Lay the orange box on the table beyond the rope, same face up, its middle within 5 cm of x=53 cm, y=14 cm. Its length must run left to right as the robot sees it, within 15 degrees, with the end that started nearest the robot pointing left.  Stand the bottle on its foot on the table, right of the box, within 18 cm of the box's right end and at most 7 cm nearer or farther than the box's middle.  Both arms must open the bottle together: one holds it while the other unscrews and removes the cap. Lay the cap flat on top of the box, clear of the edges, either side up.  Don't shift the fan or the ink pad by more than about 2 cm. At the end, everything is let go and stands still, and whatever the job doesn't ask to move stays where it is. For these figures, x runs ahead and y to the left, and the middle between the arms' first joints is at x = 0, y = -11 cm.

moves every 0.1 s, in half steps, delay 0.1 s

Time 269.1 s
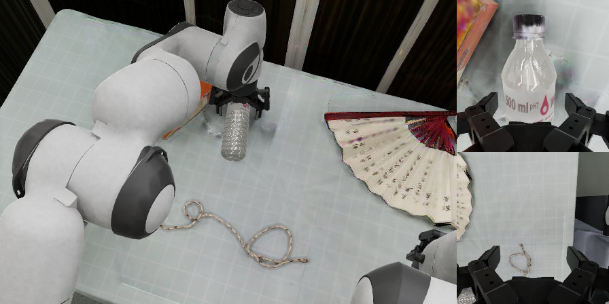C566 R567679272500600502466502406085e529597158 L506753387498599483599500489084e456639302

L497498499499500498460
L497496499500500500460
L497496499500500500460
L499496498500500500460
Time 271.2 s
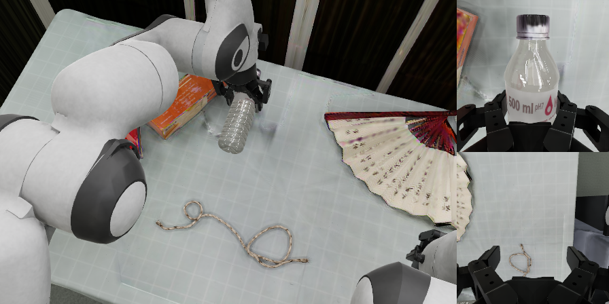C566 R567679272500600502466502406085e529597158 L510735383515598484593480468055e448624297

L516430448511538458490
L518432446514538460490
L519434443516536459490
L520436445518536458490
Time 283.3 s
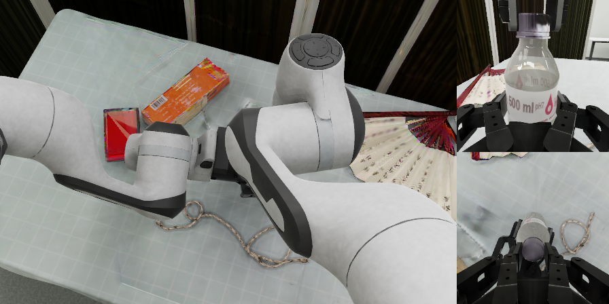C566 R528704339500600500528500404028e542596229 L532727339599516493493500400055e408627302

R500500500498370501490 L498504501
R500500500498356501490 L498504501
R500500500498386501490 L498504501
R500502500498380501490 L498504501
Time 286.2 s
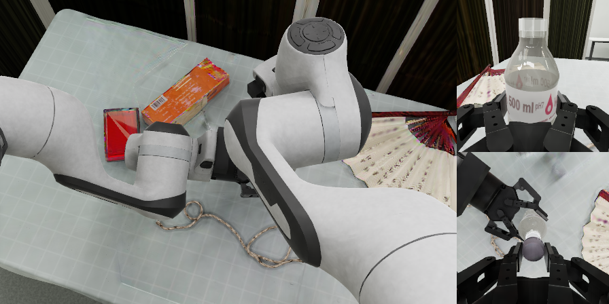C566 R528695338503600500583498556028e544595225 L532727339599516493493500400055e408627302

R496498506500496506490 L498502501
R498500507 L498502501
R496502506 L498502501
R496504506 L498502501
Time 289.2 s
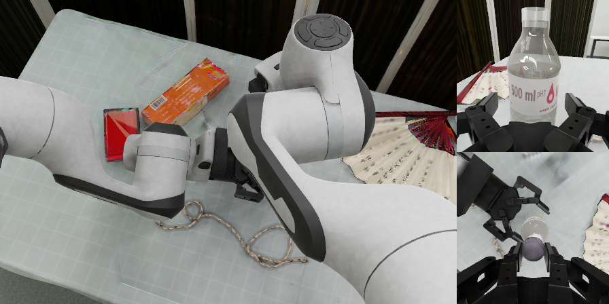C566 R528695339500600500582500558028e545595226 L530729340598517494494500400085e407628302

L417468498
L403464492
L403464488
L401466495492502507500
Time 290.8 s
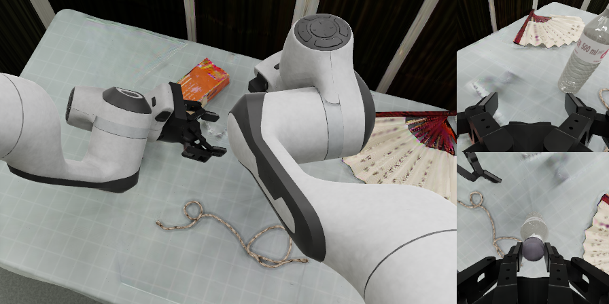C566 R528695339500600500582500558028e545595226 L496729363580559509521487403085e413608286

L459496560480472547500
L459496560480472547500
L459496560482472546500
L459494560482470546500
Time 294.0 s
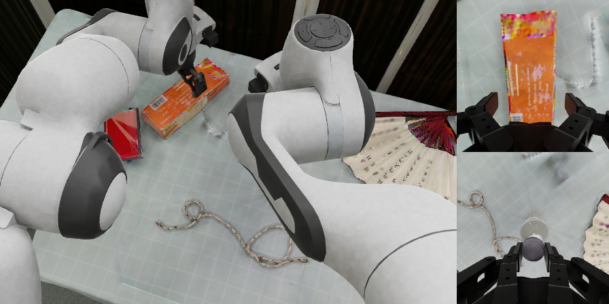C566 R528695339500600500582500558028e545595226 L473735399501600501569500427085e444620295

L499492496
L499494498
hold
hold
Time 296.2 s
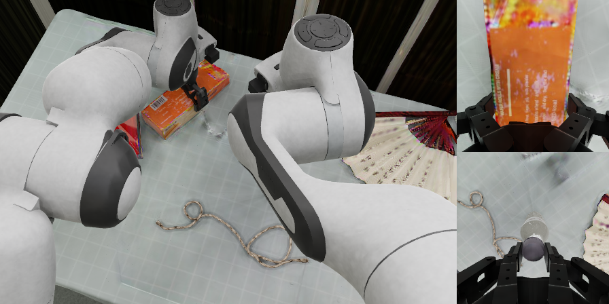C566 R528695339500600500582500558028e545595226 L472752399498600498571500430085e446629301

L506506511
L506504511
L505504509
L504504505
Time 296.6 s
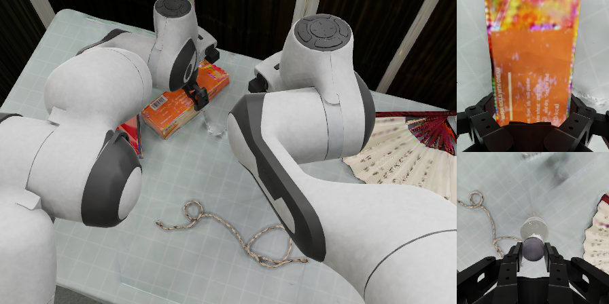C566 R528695339500600500582500558028e545595226 L472752400499600500571501430085e446629301

L503504501
hold
hold
hold
L503500501499500498460
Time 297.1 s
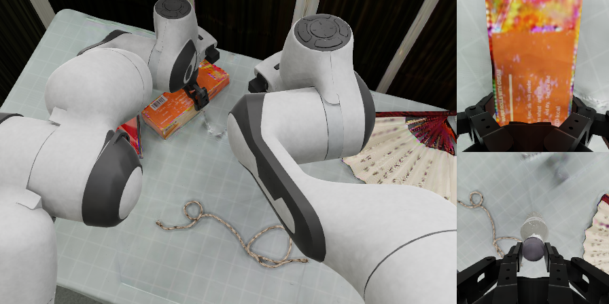C566 R528695339500600500582500558028e545595226 L472753400499600500571501430085e446630301

L502500499499500498460
L502500499499500498460
L501504497499500498460
L501504497497500499460
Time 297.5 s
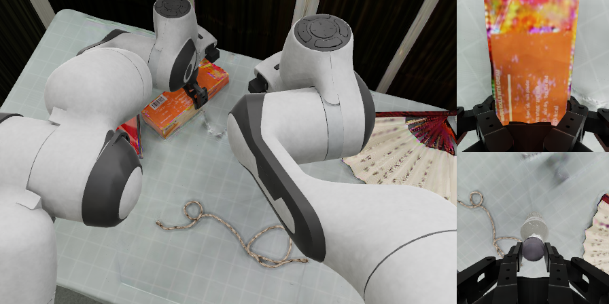C566 R528695339500600500582500558028e545595226 L473752400499600500572501430073e446630301

L501504497497500499460
L501504497497500499460
L501504497
L501504497
L501504497
L501504497
L512484498
L523464501
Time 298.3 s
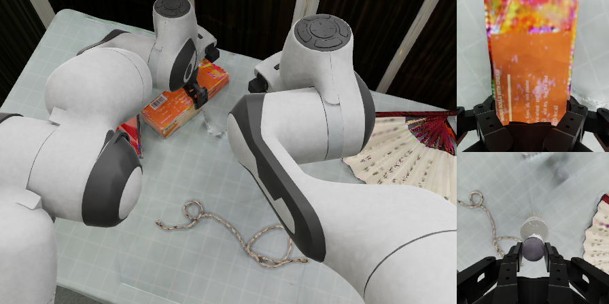C566 R528695339500600500582500558028e545595226 L473752400500600500572500430073e446630301

L530450494499508498490
L534440489500514500490
L528446472500528500490
L518452454498540501490
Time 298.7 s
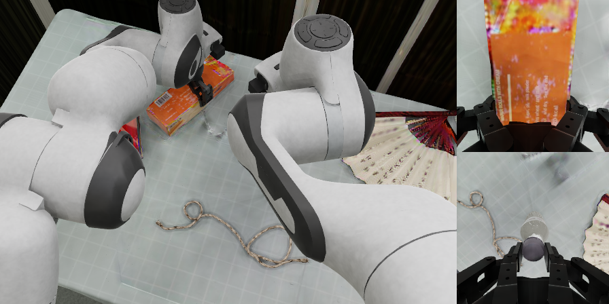C566 R528695339500600500582500558028e545595226 L477750401500600501570500429072e447629301

L510458440498550501490
L499464429499556503490
L495466422499558503490
L495468422501560502490
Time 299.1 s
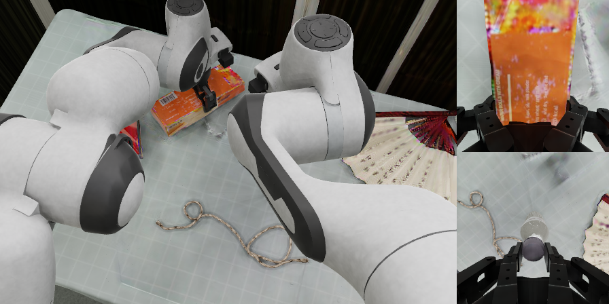C566 R528695339500600500582500558028e545595226 L481748396501600499554498416072e447626299

L495468422503562501490
L496468423504562501490
L496466423504562501490
L496466423504562501490
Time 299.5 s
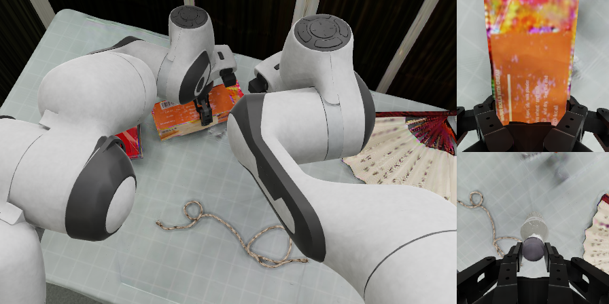C566 R528695339500600500582500558028e545595226 L482748387500600497529497404072e446622296

L496466423504562501490
L496466423506562500490
L496466423506562500490
L493468422506562500490
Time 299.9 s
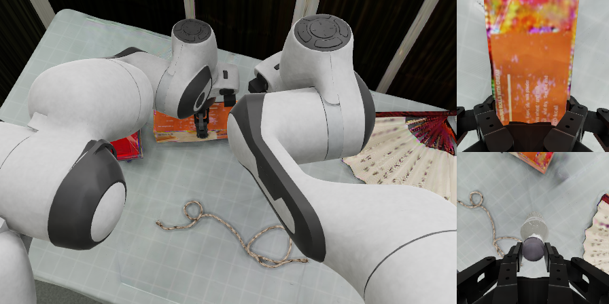C566 R528695339500600500582500558028e545595226 L484748379500600497502497400072e444617293

L493468422504562501490
L493468422504564501490
L492470427504562501490
L491472429506558500490
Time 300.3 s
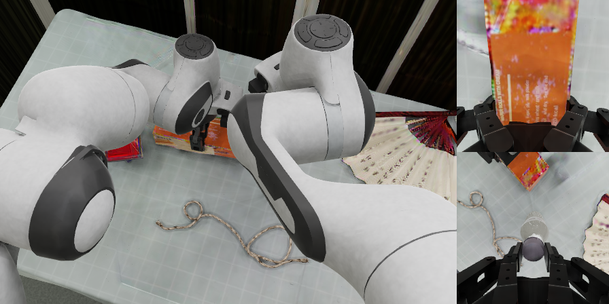C566 R528695339500600500582500558028e545595226 L485748370500600497475497403072e443613290

L489472447506544500490
L481480456506534500490
L478486465506528500490
L475490470506522500490
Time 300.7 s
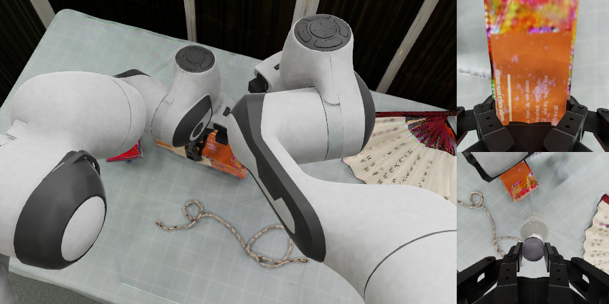C566 R528695339500600500582500558028e545595226 L485748364501600497458497409072e442611287

L477492476507518502490
L479490480505514503490
L480490484504512501490
L480492485506510500490
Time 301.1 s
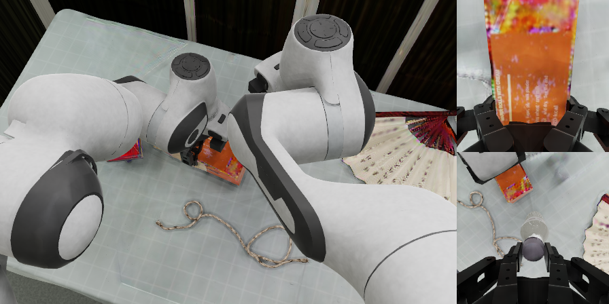C566 R528695339500600500582500558028e545595226 L483751362500600497454497411072e441611287

L481496487506510500490
L481496487506510500490
L485492488504510501490
L486490490504510501490
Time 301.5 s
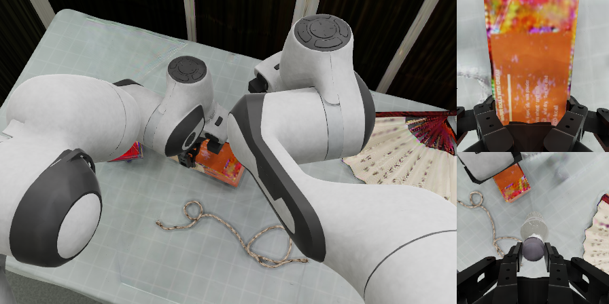C566 R528695339500600500582500558028e545595226 L482752362501600497454498411072e440611288

L486490490504510501490
L486490490504510501490
L488490489504510501490
L488490489504510501490
L490488489504508501490
L492488490
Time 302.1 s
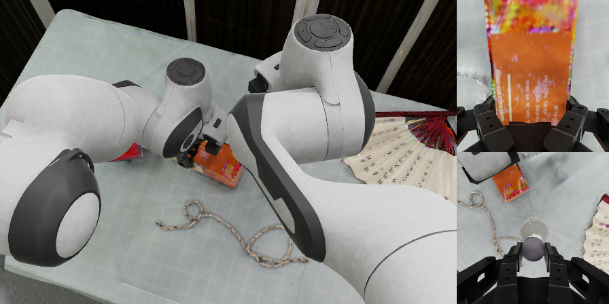C566 R528695339500600500582500558028e545595226 L481752362501600499452499412072e440610288

L496486493
L501486496
L501486497
L503486497
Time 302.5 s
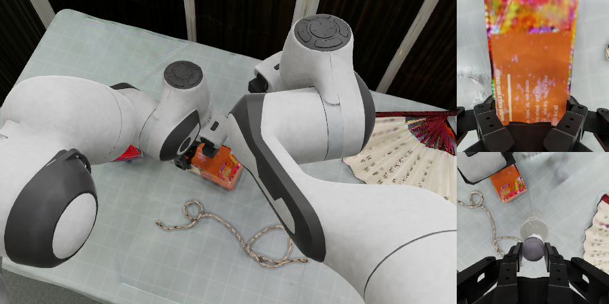C566 R528695339500600500582500558028e545595226 L480752361500600499451499413072e440610287

L503486497
L503486497
L502486499
L502486499
L502488499
L501490497
L501490497
L501492497
L502490499
L502490499
L500490500
L500492500
L500492500
L495492497
L491492497
L484494497501502502490
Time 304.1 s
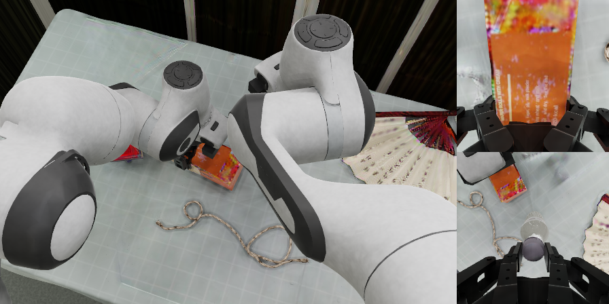C566 R528695339500600500582500558028e545595226 L480752361500600499450500413072e439609287

L482494496
L484496497
L489500497
L494504500
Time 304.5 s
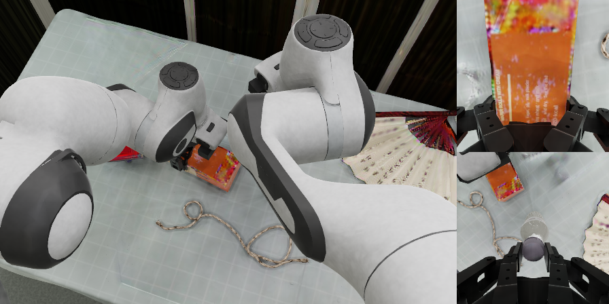C566 R528695339500600500582500558028e545595226 L478752360500600499450499413072e439609287

L497506499
L498506501
L498506501
L498506501
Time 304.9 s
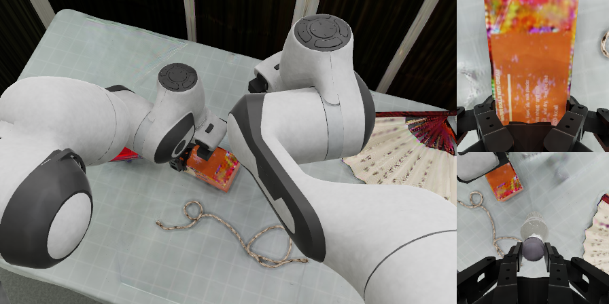C566 R528695339500600500582500558028e545595226 L478752360500600500450500414072e438609287

L498506501
L498506501
L498506501
L498506501
L498506501
L498506501500502500514
L498506501500502500513
L498506501500502500513
L498506501500500500507
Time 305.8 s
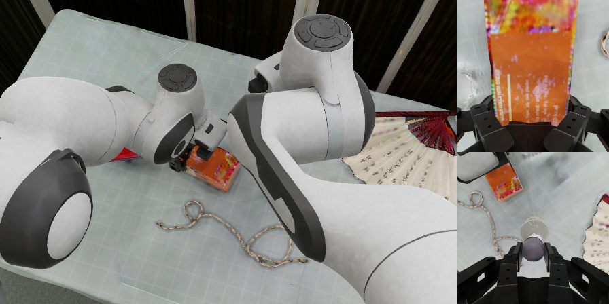C566 R528695339500600500582500558028e545595226 L477752360500600500449500414081e438609287

L500504500
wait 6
L501484496
L499468490
L498440488
L497414486
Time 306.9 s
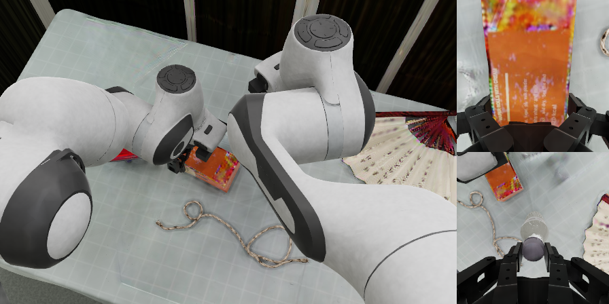C566 R528695339500600500582500558028e545595226 L477752360500600500449500414085e438608286

L496394487
L492382488
L490388489
L462408481
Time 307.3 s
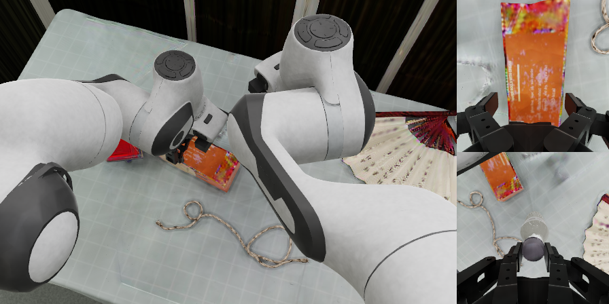C566 R528695339500600500582500558028e545595226 L477740362500600502449502414085e437604280

L438428472493498498500
L417442465493498498500
L433460463493498498500
L430460462493500498500
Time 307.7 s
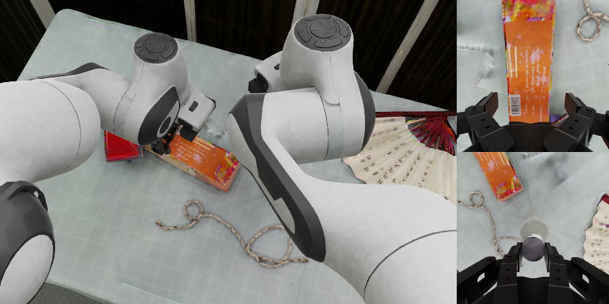C566 R528695339500600500582500558028e545595226 L469731362500600502449502414085e434599273

L430458460
L419452459
L433458463
R475498508 L429454463
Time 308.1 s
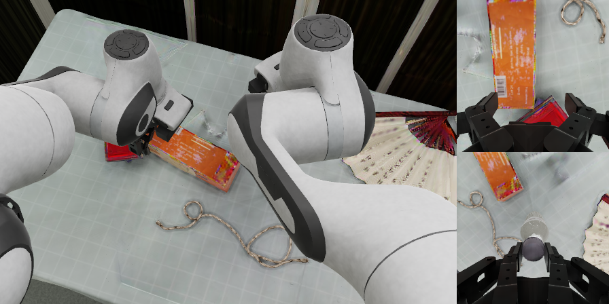C566 R528695339500600500582500558028e544595226 L459727360500600501449501414085e430596268

R449498519 L426454461
R425496529 L418452462
R430496532 L434458465
R428502537 L431456464
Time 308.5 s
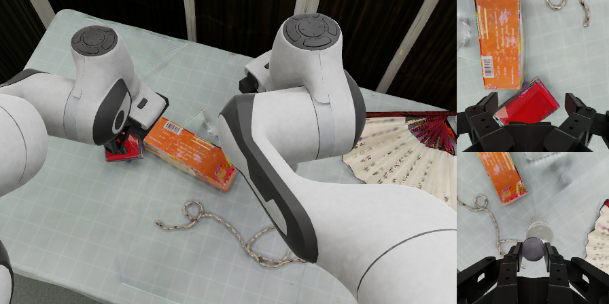C566 R522694340499600501581500559028e544595226 L447722358500600501449501414085e428593262

R432508542497504497490 L429456463
R427512545495504497490 L422454461
R440514541495504497490 L437460464
R442528540495504497490 L435458463
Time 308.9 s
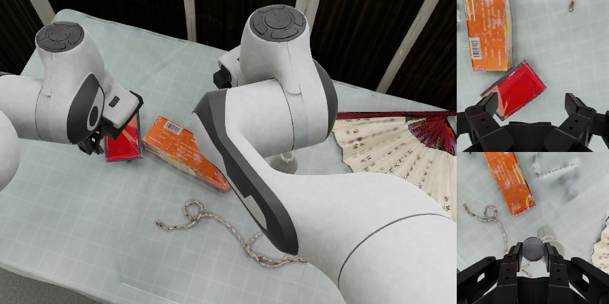C566 R512694343499600501581500559028e543597230 L436718356499600501449500414085e426591257

R446542541497506497490 L433456463
R442554540497506497490 L424454462
R451548537497504497490 L440460465
R451560537 L437460464
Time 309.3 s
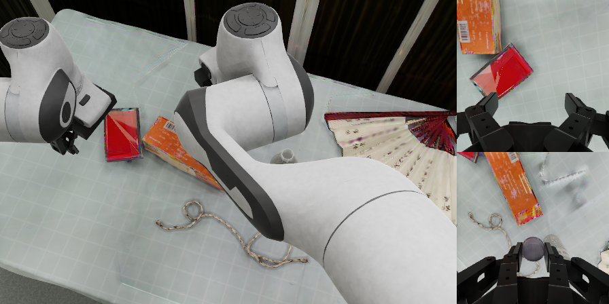C566 R504698346499600500581501559028e542601237 L425713354499600501449500414085e424590252

R453570541 L437460464
R451582544501506497490 L429456463
R458570539501506497490 L442462466
R458576539501506497490 L467470471
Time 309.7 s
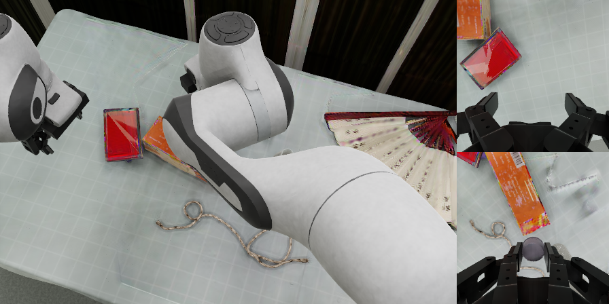C566 R498707348499600499581502559028e541605243 L414709352499600501449500414085e423589248

R455578542503504497490 L492480475
R451584544503504497490 L508488479
R458570539503504495490 L510492480
R458576539501504496490 L510492480
